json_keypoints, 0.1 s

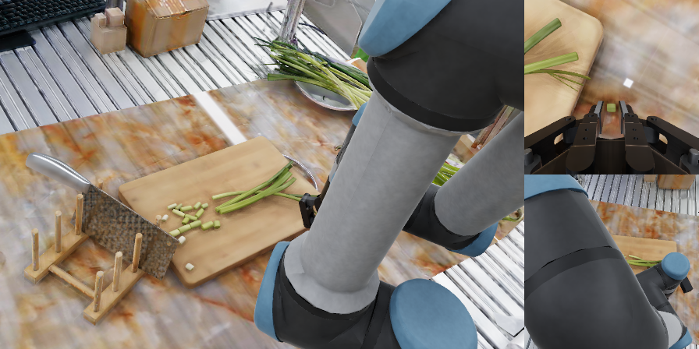R 265 -126 23, 0 0 -100, -89 -46 0, 18. Camera -112 492 803, 49 -54 -69, -56 -80 23
{"arm": {"points": [264.7, -126.3, 142.7, 281.8, -117.4, 22.8, 247.9, -135.0, 22.7]}}

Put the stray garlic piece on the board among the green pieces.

{"arm": {"points": [264.7, -126.1, 140.9, 281.8, -117.4, 20.9, 248.0, -135.0, 20.8]}}
